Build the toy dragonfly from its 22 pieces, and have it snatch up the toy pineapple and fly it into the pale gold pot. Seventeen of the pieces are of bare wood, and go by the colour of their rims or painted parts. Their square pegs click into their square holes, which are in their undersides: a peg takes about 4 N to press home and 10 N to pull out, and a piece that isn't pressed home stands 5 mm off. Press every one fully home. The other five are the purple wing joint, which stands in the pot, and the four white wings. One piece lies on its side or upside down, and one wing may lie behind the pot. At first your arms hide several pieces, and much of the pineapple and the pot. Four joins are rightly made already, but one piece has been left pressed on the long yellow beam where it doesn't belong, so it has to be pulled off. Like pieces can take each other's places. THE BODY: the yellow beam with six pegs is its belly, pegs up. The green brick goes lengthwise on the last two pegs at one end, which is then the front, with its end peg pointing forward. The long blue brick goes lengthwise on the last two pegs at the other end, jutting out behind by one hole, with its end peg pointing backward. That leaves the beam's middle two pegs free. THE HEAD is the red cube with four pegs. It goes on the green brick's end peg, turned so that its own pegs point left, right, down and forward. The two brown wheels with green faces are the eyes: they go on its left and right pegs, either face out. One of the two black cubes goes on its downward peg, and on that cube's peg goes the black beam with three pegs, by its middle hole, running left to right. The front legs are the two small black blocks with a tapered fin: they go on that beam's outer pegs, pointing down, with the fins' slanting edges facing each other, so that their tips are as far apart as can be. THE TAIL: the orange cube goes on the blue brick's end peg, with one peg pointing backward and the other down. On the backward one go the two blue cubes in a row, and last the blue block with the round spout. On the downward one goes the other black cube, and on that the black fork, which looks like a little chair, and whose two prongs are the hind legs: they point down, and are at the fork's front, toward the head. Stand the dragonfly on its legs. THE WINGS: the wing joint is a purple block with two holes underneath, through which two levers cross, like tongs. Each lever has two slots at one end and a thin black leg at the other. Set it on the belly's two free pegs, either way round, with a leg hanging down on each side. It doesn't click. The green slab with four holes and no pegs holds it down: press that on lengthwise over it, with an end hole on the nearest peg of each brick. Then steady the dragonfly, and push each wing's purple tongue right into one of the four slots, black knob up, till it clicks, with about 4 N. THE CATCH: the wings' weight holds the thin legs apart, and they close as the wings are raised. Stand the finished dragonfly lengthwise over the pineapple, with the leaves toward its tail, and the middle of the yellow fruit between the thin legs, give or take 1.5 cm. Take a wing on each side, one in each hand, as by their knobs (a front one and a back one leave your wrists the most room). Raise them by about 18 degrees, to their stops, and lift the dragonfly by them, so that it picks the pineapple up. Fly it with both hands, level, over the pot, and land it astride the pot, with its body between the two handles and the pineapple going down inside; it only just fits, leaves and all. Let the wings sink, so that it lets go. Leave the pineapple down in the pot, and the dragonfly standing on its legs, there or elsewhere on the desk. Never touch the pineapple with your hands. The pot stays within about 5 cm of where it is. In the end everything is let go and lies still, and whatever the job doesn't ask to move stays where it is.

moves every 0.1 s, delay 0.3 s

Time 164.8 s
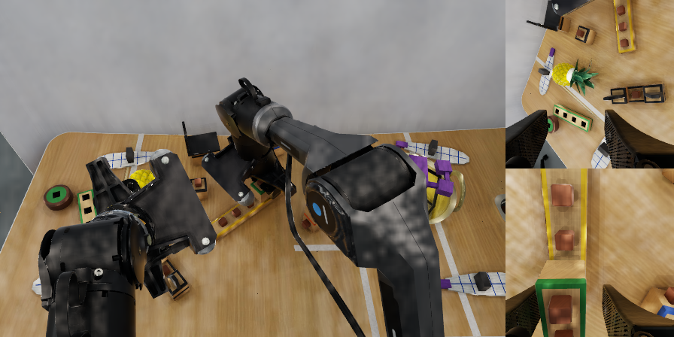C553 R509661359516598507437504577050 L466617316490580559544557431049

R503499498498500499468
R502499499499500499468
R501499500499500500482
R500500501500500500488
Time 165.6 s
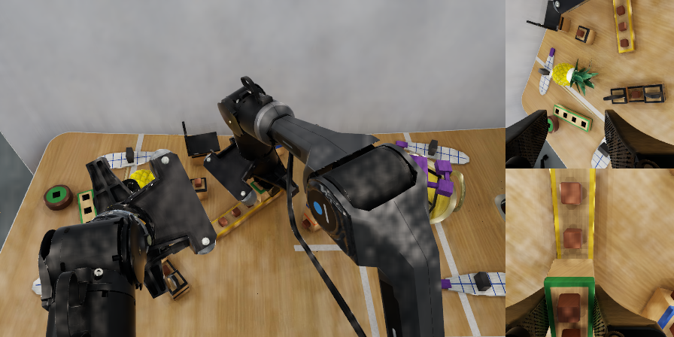C553 R510660358516599505437507577031 L466617316490580559544557431049

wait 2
R500505499503500502490
R501510497505500503490
R502517493502501502490
R502524489498501500490
R502525488496501498490
R502525487496500495490
R503524487496500497490
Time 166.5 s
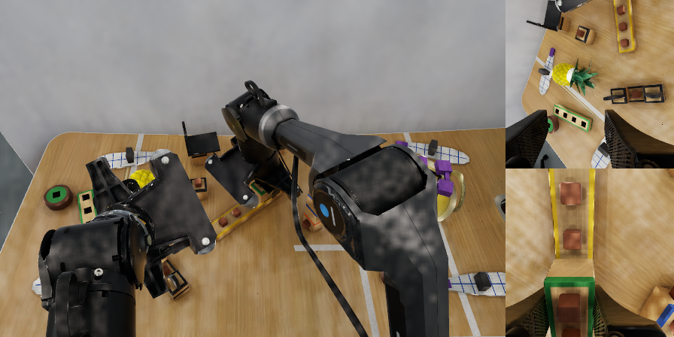C553 R510661358514599509436502577031 L466617316490580559544557431049

R505523488497501499490
R505522488495501501490
R504521488493500501490
R503521488491500500490
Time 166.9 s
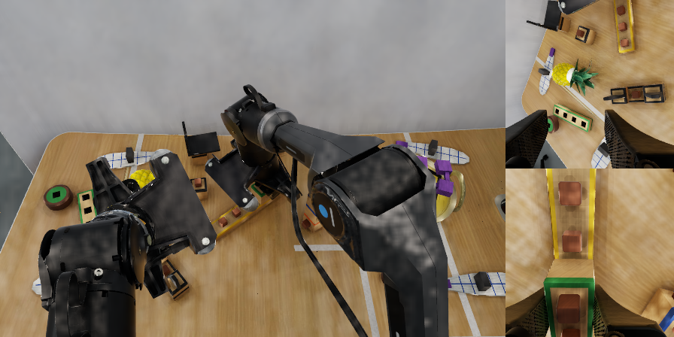C553 R510662358514598510437501577031 L466617316490580559544557431049

R503521489490501498490
R501521490492501496490
R501521489494501494490
R502521489496501496490
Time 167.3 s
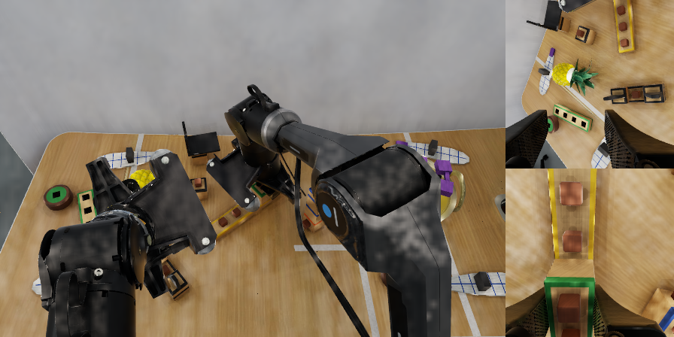C553 R510662358512599510436500577031 L466617316490580559544557431049

R504522489496501498490
R502509496500500501490
R500497502503499501490
R500498501502499501520
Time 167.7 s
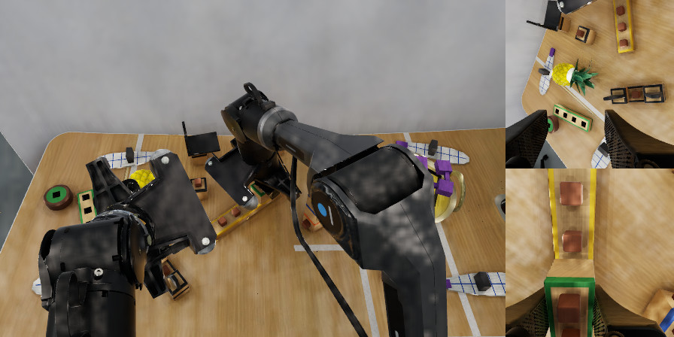C553 R510662358514599509437502577031 L466617316490580559544557431049

R500499501502500500520
R500499501502500501513
hold
R499499501
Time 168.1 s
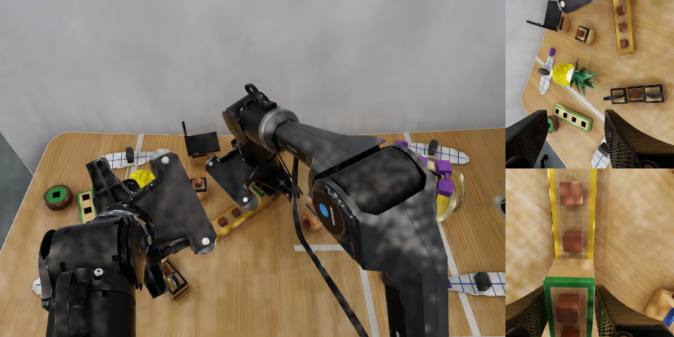C553 R510662358514599509437502577043 L466617316490580559544557431049

R499498502
R499498502
R500498501
hold
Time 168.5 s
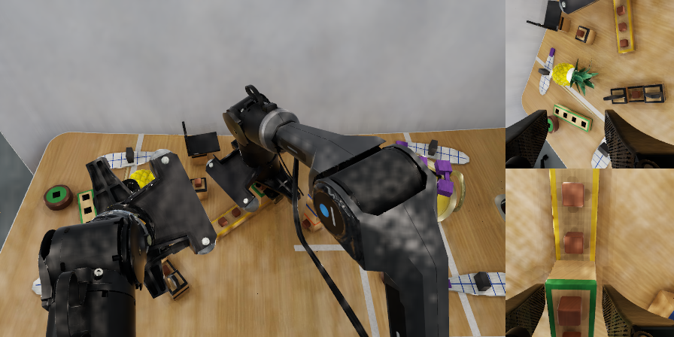C553 R510662357513599510437501577050 L466617316490580559544557431049

hold
hold
hold
R497497498
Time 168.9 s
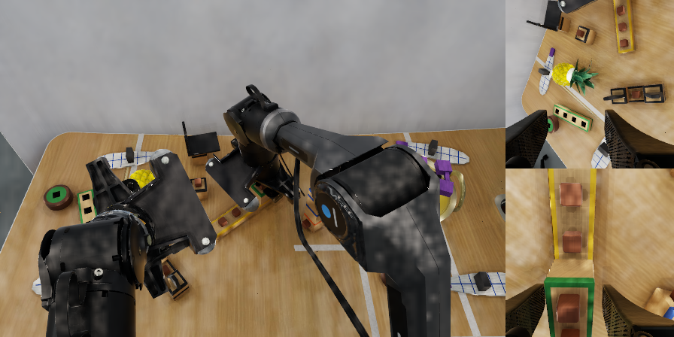C553 R510662358513599511436500577050 L466617316490580559544557431049

R494493496 L499500500
R490487493
R486482491501500501500
R490473490501503503500
R496465490502505505500
R507454493504510510500 L500498505499503502500
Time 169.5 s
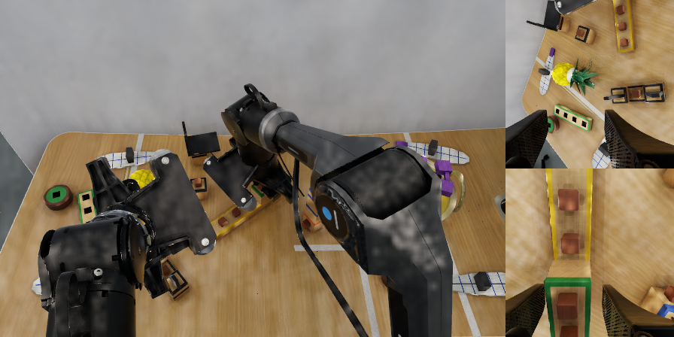C553 R509660357512599512437498577050 L466617316489580559543557430049

R517447496507515514500 L500497511497506505500
R532440496509520519500 L502494526494514510516
R540437497512522522500 L502493539491520515517
R546439491514523522500 L507496555489527520508
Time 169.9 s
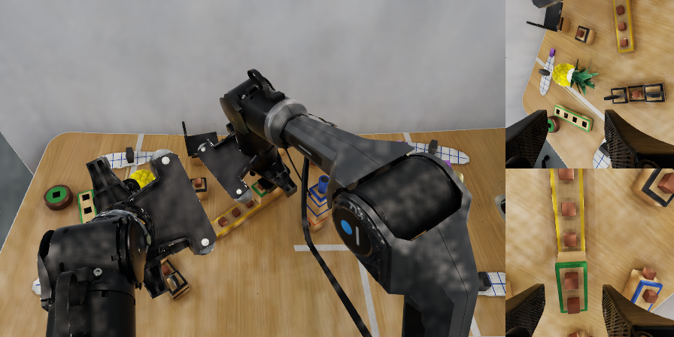C553 R508647356506598518442489581050 L466617316490580559542557430049

R548443487516523521500 L512499565488532523500
R552454476516524519500 L520507571488535525500
R554463468516524517500 L526512572489536526500
R551476460515523514500 L534519570490536525500
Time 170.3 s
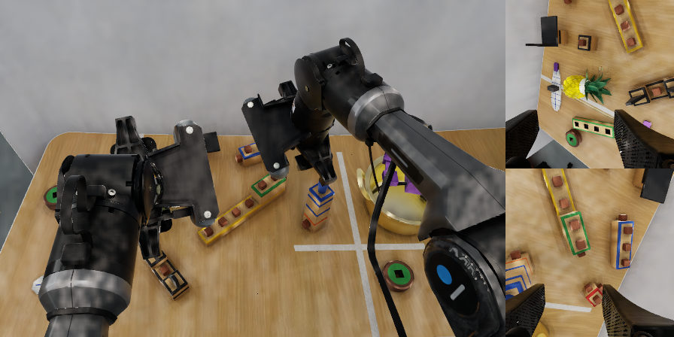C553 R523626353491594532468467589050 L468615329490584553516554417065

R547485457514522512500 L540524567491536525500
R535493464511518509500 L546531561492535524500
R526497471510515507500 L549534557492535523500
R513499484506509505500 L553538550493534522500
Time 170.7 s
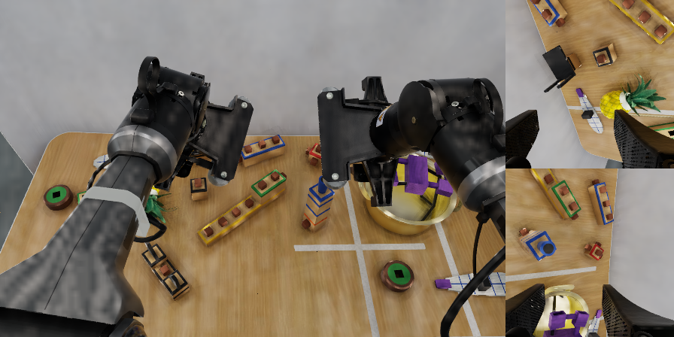C553 R542614341488585552499448585050 L478620353487588546468540414065

R506499493504505504500 L556541545494533522500
R500498500502502503500 L553541535495530520500
R498498502 L550539529496527519500
R498498502 L538530520498521514500
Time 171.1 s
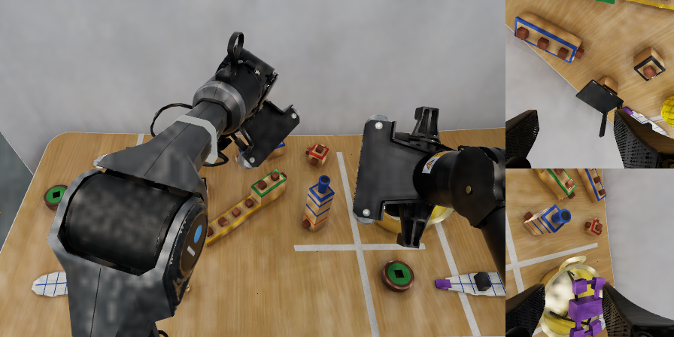C553 R551614331492579561515440579050 L495632371483589543430520432065

R498498502 L529523514499516511500
R498498502 L516512508499509507500
R499499502 L507505505500505505500
L502501502500503503500
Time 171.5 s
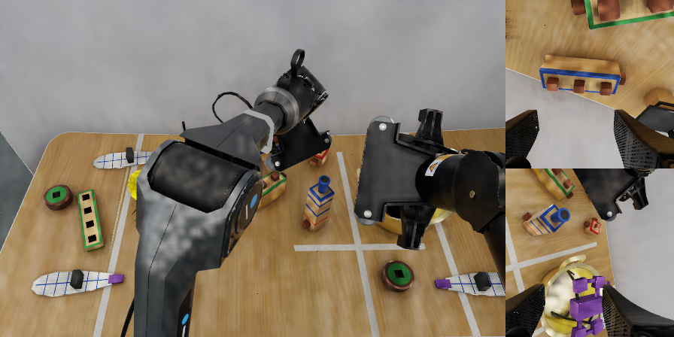C553 R551613331492578562517440578050 L510645380480588544411504454065

L500500501500502503500
hold
hold
hold
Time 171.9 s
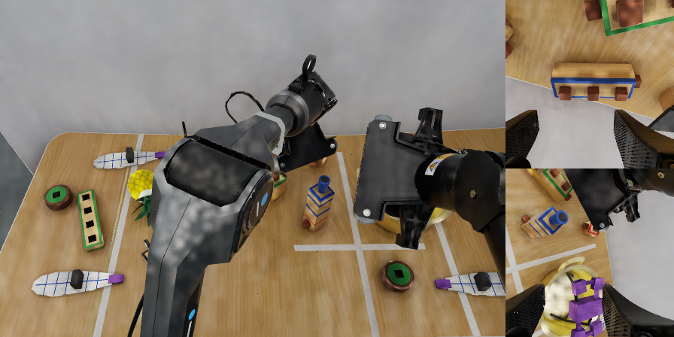C553 R551613331491578563517439578050 L513647381480587545409501458065

hold
hold
hold
hold
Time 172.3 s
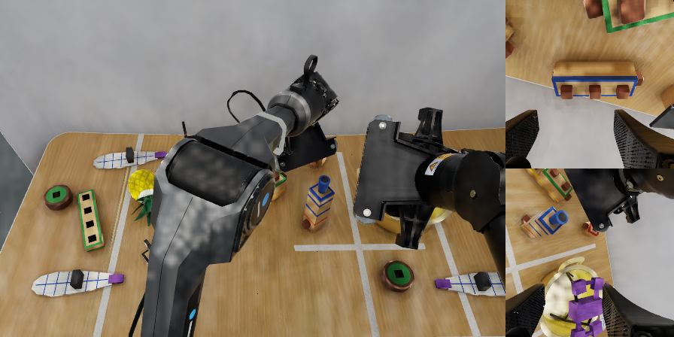C553 R551613332491578563517439578050 L514647382480587546408500460065

L498505502500500500494
L496510505500500501494
L495517508
L493521512
L494520513
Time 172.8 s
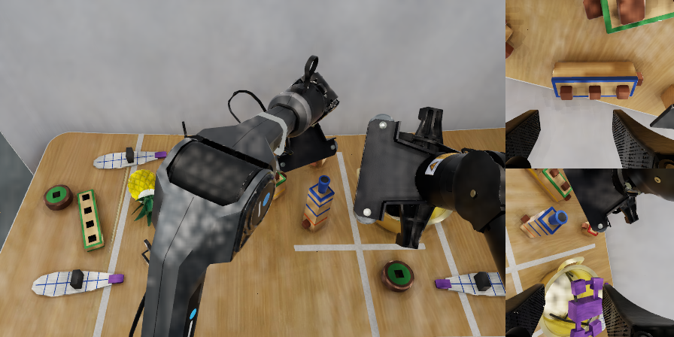C553 R551613332491577563517439578050 L514648382479587546408499460061

L494518514
L495512511502499498500
L496508509502499498500
L498504507502499498500
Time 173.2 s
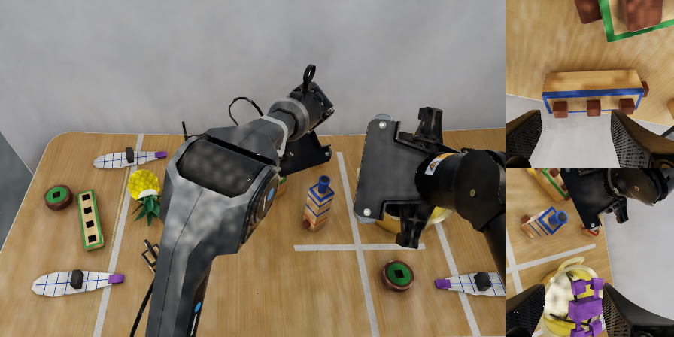C553 R551613332491578563517439578050 L512655384477587544408496461060

L499502505
L499501504
L498501503
L498501503
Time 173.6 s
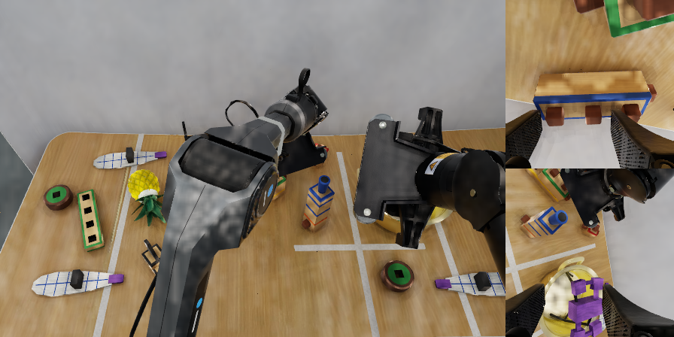C553 R551613332491578563517439578050 L511658386478586545408497461060

L499501503
L499501502501500499472
L499501501501500499472
L499501500500500500485
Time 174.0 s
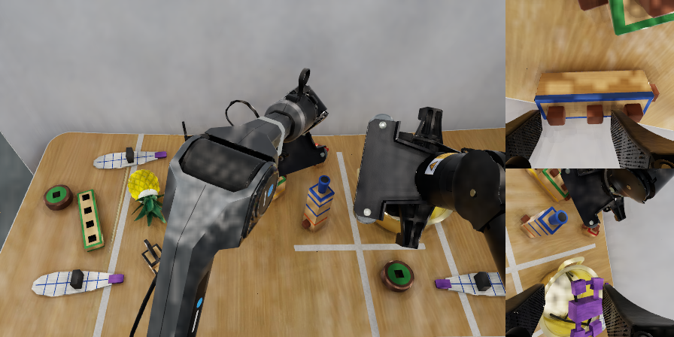C553 R551613332491578563517439578050 L511658386478586545408497461060

L499501499500500500488
L499501499500500500488
L499501499500500500488
hold
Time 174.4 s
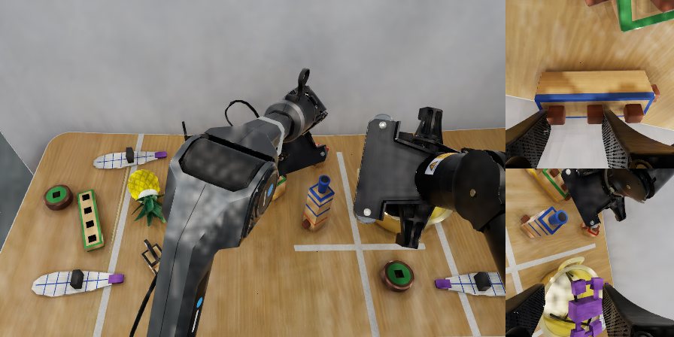C553 R551613332491578563517439578050 L511658387479586546408498461045

hold
hold
hold
R501500500 L499497500
R502500501500501500500 L499493500500500501490
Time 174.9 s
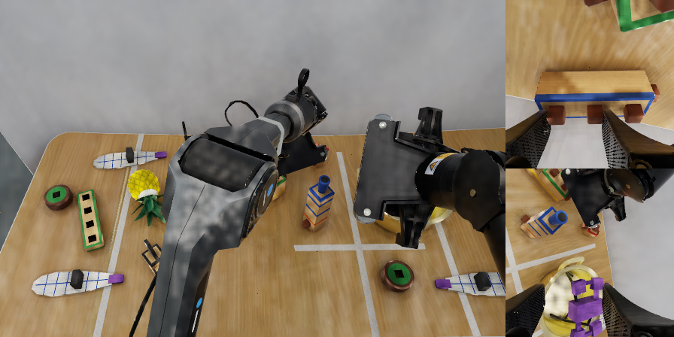C553 R551613332491578563517439578050 L511658387479586547408499461045

R503500502 L499487500
R503500502500502500500 L499481500
R503500501 L496471496501499500490
L494461491
L486453478503496499490
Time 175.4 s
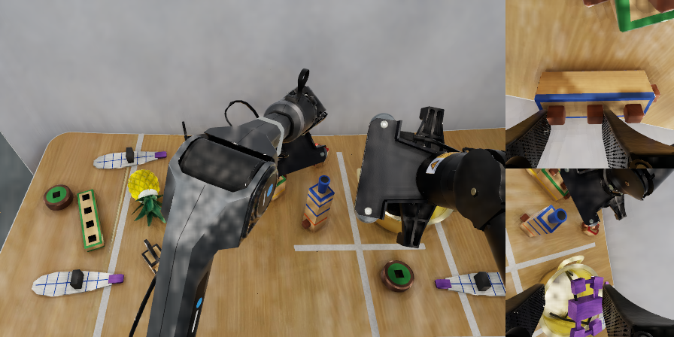C553 R551613332492578562518440578050 L511658387479586546408498461045

L479452466503494499490
L470458451504491498490
L465463442505489498490
L464478436504488498490
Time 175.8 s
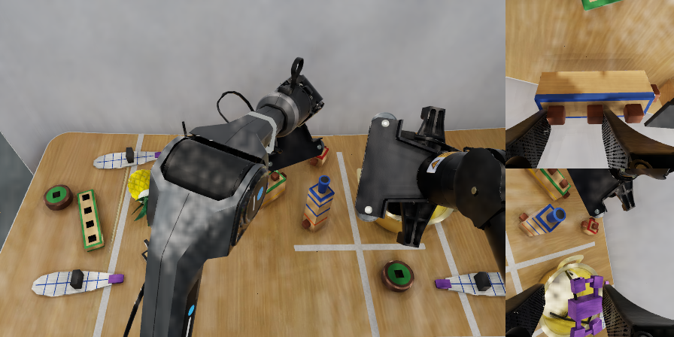C553 R552613332492578563519440577050 L507648383478586547409499459045

L466490433502488499490
L471504436500489499490
L476513439499491499490
L482515452499493500490
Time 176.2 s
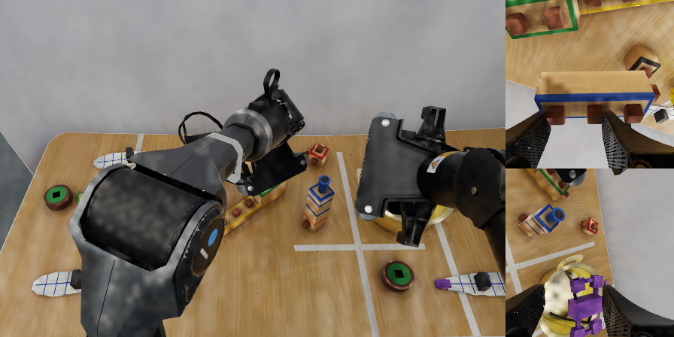C553 R552613332492578563519439577050 L495640363473585545415501447045

L487514464500495500490
L495510481
L500507492
L503503500
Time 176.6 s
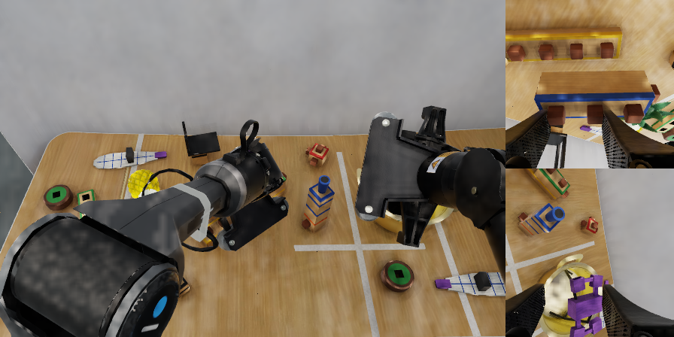C553 R552613332492578563519439577050 L485646342467586539422498438045

L504500503
L504498503
L503497502
L502497501
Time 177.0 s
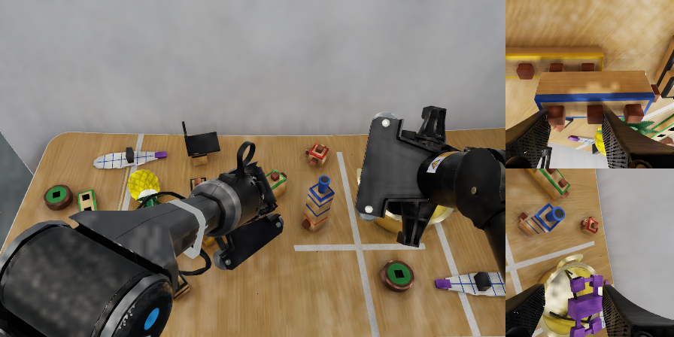C553 R552613332492578563519439577050 L483650338467586539423499436045

L503497501
L503497502
L502497502
L501498501
L500498501
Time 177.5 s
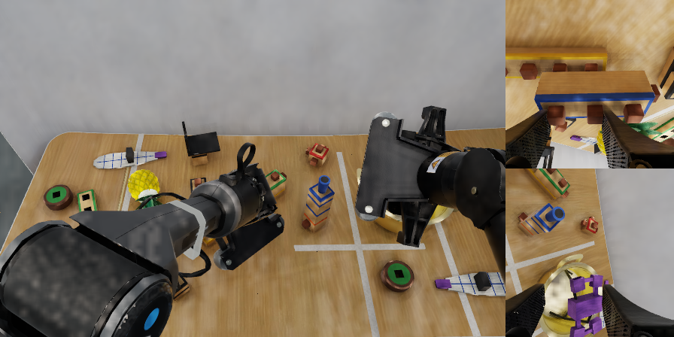C553 R552613332492578563519439577050 L484650339468586540422500437045

L500498501
L499498501
hold
hold
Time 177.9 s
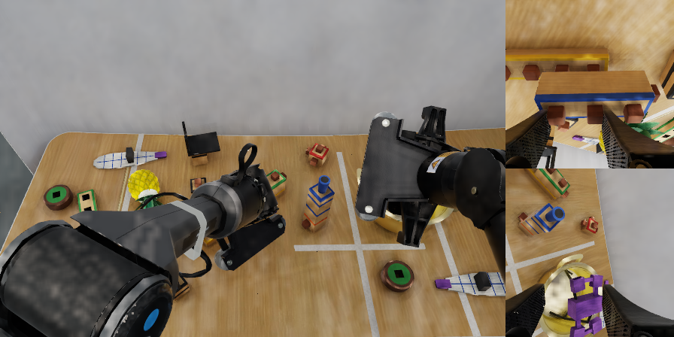C553 R552613332492578563519439577050 L484650339468586540422500438045

hold
L501501499498499501490
L502503498497499501490
L502504498497499501490
L502505497
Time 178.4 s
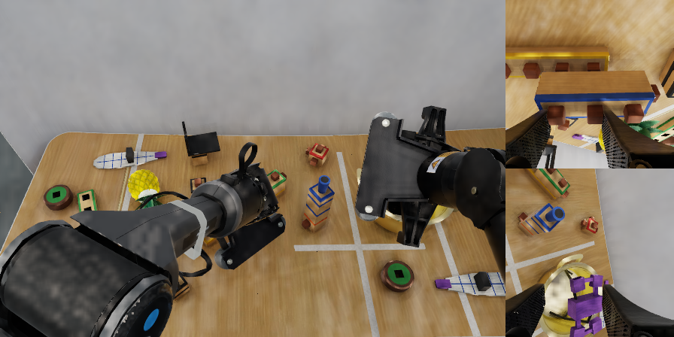C553 R552613332492578563519439577050 L484649339468586540422500437045

L501504497
L501503498
L501503498
L501503498
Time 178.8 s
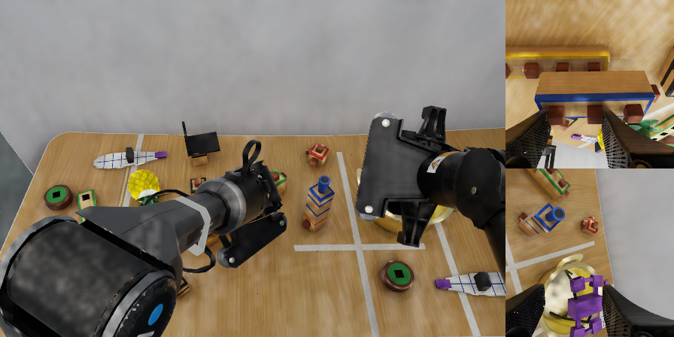C553 R552613332492578563519439577050 L485649339466586539423499437045

L501503498
L501502499
hold
hold
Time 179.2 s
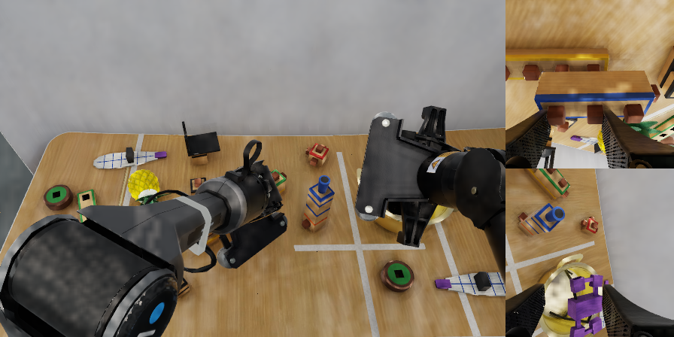C553 R552613332492578563519439577050 L485650339466586538423498436045

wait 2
L500501500
L500502499
L500503499
L499504499
L499505499
L499506499
L500507499
L500507499
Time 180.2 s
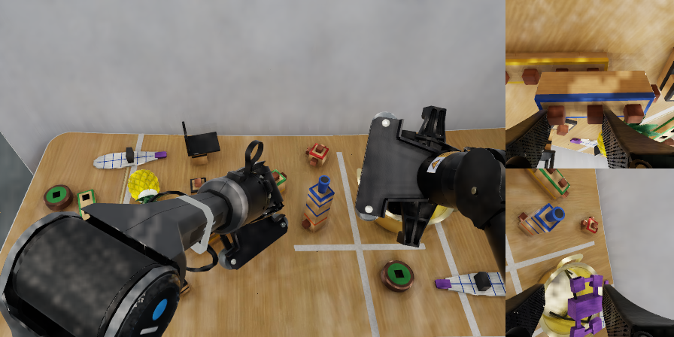C553 R552613332492578563519439577050 L485651338466586537423497436045

L500506499
L500504499
L500503499
L500502499
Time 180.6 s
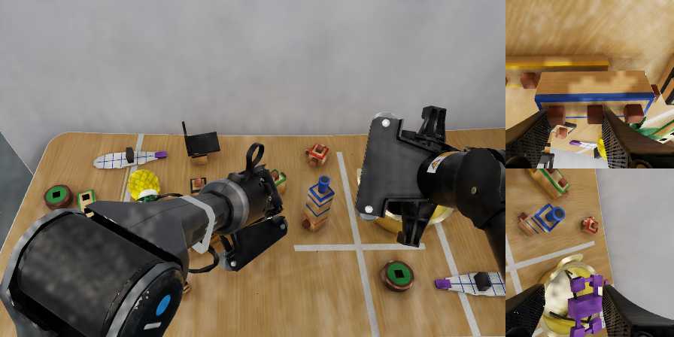C553 R552613332492578563519439577050 L485652338466586537423497436045

L500502499
hold
hold
hold
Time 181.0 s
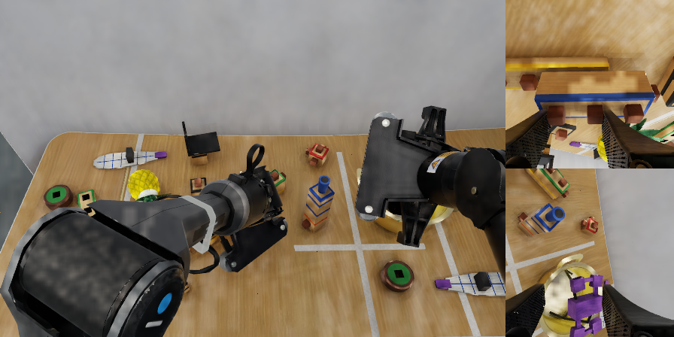C553 R552613332492578563519439577050 L485652338466586537423497436045

L499504499499499500490
L498506498498499500490
L498511496497499500490
L498515493496499500490
L499515492495498500490
L499515492495498500490
L498514492495499500490
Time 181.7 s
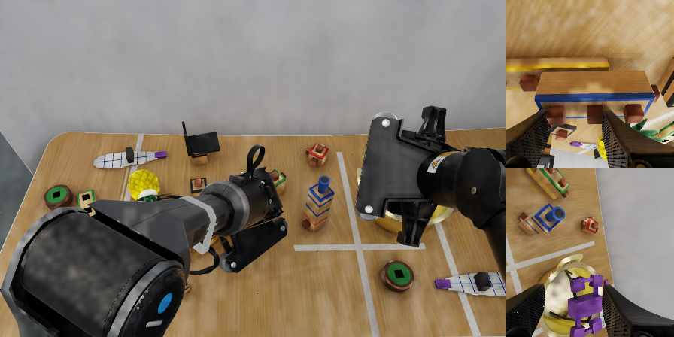C553 R552613332492578563519439577050 L485653338466586538423497436045

L498512492496499500490
L498511493496499500490
L498511493496499500490
L498511493495500501490
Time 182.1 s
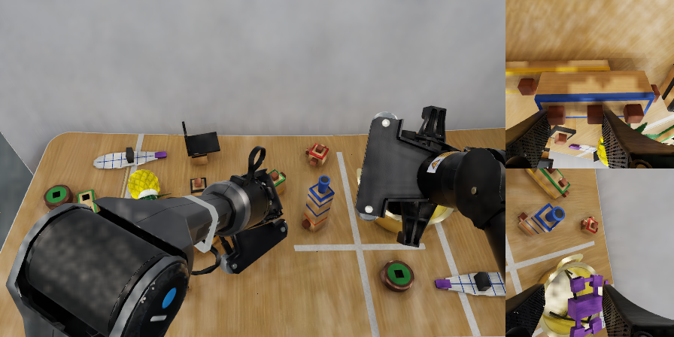C553 R552613332492578563519439577050 L485654338466586537423498436045

L498511493495500501490
L498504497498500501490
L498497502501501501490
L498498502500500501514
L498499501500500500509
L499499501500500500505
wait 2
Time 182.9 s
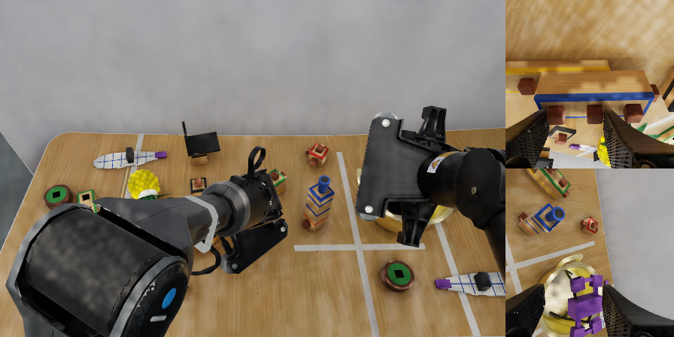C553 R552613332492578563519439577050 L485654338466586537423498436051

hold
hold
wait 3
L501496500
L504493499500500500500
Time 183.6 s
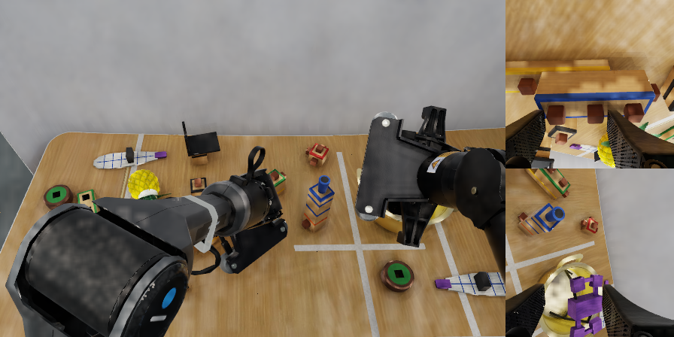C553 R552613332492578563519439577050 L485654338466586538423498436054

L507486496
L509479494
L509474491502496498500
L507473489503493496500
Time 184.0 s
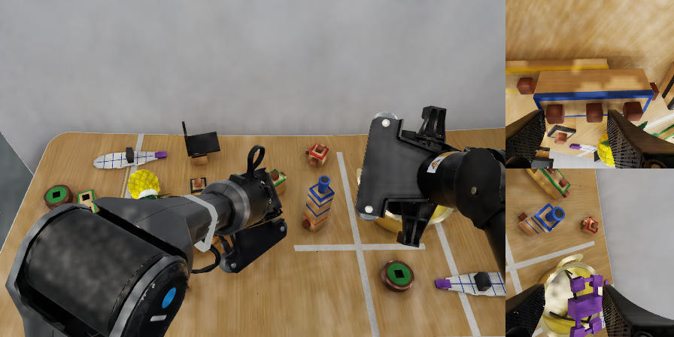C553 R552613332492578563519439577050 L485653338466586537423497436054

L500479488504484493493
L494485489506476490493
L489491490508467486500
L486495491509461484500
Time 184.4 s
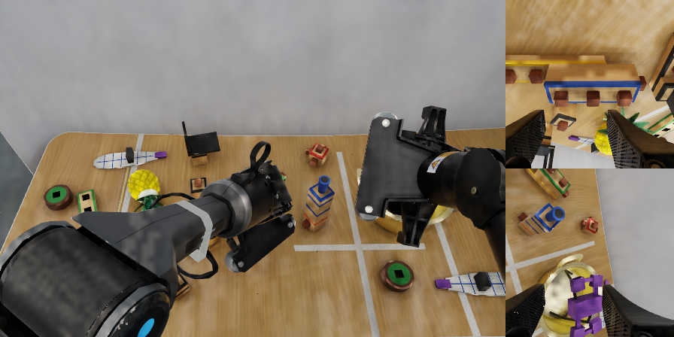C553 R552613332492578563519439577050 L487647335466587536426499433052

L483498491510458483500
L483499491510457483500
L484499490511456483500
L485500489511456484500
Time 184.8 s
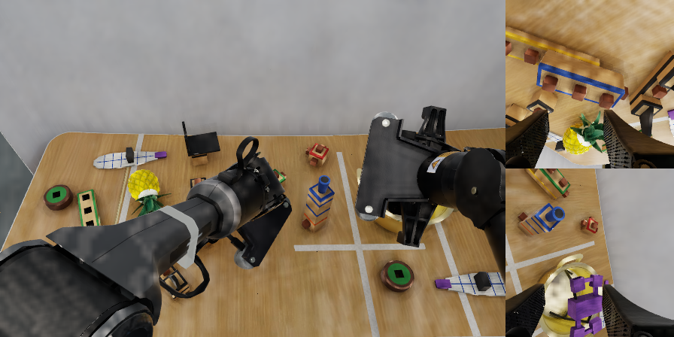C553 R552613332492578563519439577050 L483645332466589531454513412047

L486501489511456484500
L487501489511457484500
L488500489511457485500
L490500489511457485500
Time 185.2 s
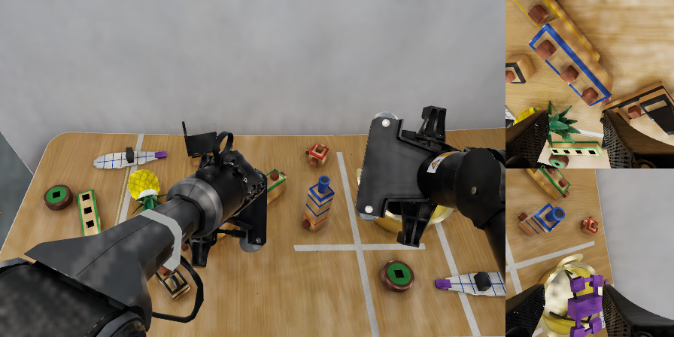C553 R552613332492578563519439577050 L477645329468592524503527404047

L491500490511456485500
L491500490511456486500
L492500491511456486500
L493500491512456486500
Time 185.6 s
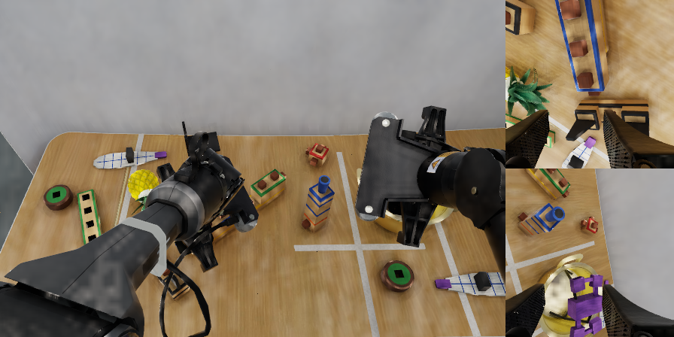C553 R552613332492578563519439577050 L472645326471594519552532421047

L494500491512456487500
L494499492511455487500
L494499493511455487500
L495499493511455487500
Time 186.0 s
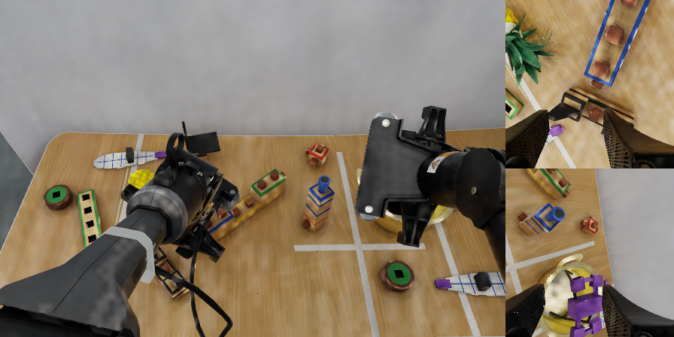C553 R552613332492578563519439577050 L469646322476596516586529459047

L496499493511455488500
L497499493511456488500
L497499494511456488500
L497500494510456488500
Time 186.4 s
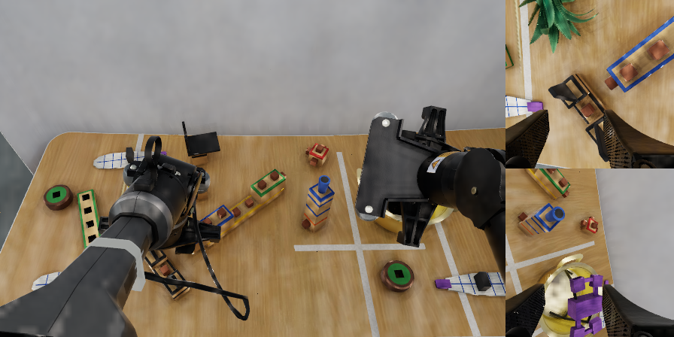C553 R552613332492578563519439577050 L466646319480597514598519509047

L500506495507465490500
L502512496504474492500
L505517497502487495500
L507519498500496497500
